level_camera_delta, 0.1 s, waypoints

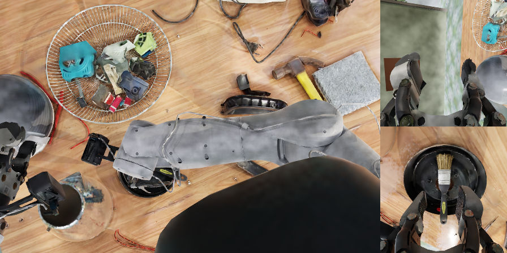R -126 1029 146, -14 99 5, 31 0 95, 46. L -313 755 154, 21 24 95, 14 95 -27, 59. Camera 1110, 0 97 22, 100 0 0

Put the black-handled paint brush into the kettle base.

R491459504506500518514 L499499500500501500501
